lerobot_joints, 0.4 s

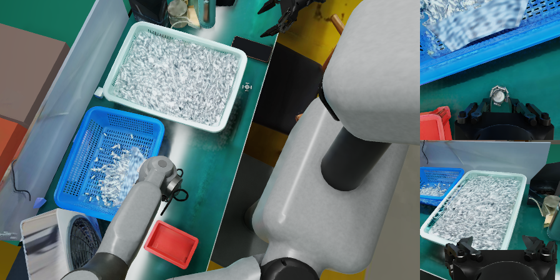R joints 31 -46 -61 121 59 -34 -54, 295 -430 277, 61 40 -68, 48 -87 -9, 89. L joints 144 54 -80 -113 -157 15 -55, 334 121 31, 3 0 -100, -12 -99 0, 31. Camera 149 207 1109, 14 -27 -95, -89 -45 0
{"right_j1.pos": 31.2, "right_j2.pos": -45.9, "right_j3.pos": -61.0, "right_j4.pos": 120.7, "right_j5.pos": 58.7, "right_j6.pos": -34.3, "right_j7.pos": -54.0, "right_grip.pos": 100, "left_j1.pos": 143.9, "left_j2.pos": 53.9, "left_j3.pos": -79.7, "left_j4.pos": -113.3, "left_j5.pos": -157.0, "left_j6.pos": 15.2, "left_j7.pos": -55.1, "left_grip.pos": 35}

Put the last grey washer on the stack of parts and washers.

{"right_j1.pos": 22.0, "right_j2.pos": -38.8, "right_j3.pos": -68.2, "right_j4.pos": 122.6, "right_j5.pos": 62.1, "right_j6.pos": -33.3, "right_j7.pos": -43.3, "right_grip.pos": 100, "left_j1.pos": 141.6, "left_j2.pos": 49.4, "left_j3.pos": -79.4, "left_j4.pos": -122.2, "left_j5.pos": -150.6, "left_j6.pos": 7.5, "left_j7.pos": -60.1, "left_grip.pos": 36}
